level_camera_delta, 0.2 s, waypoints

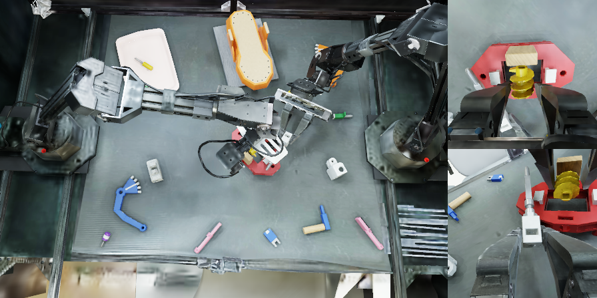R 174 878 285, -43 31 -85, -84 20 50, 20. L 96 861 260, 1 100 2, -65 0 76, 30. Camera 937, 1 96 28, 100 -1 0

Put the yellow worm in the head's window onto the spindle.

R500500500500500500480 L499505500500500500470
